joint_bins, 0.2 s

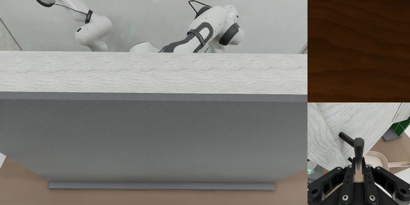R joints 49 -54 -75 -98 -3 82 -88, 375 -696 356, 26 71 -65, 94 -34 0, 16. L joints -29 41 -21 -60 66 124 -75, 769 -32 275, 78 14 -61, 17 -99 -1, 76. Camera 1055 -30 879, -60 0 -80, -1 100 1

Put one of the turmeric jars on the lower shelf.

128 128 128 128 128 128 128 1 128 128 128 128 128 128 128 104
